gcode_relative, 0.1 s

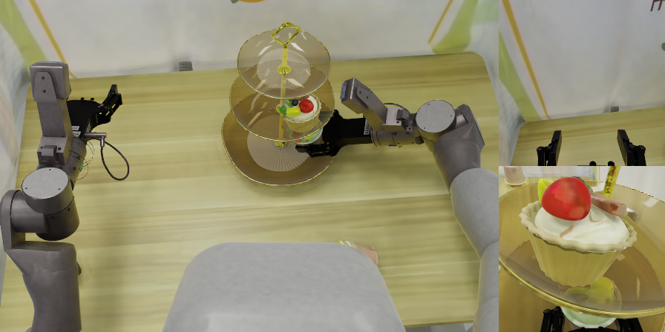R 599 -134 43, 29 85 -44, 95 -29 8, 54. L 577 241 242, 95 -12 -28, -12 -99 2, 70. Camera -79 27 1047, 52 -4 -85, -7 -100 0

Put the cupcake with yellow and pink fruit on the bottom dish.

T1 G91 G1 X0.0 Y0.0 Z0.0 A0.0 B0.0 C0.0 S70.2
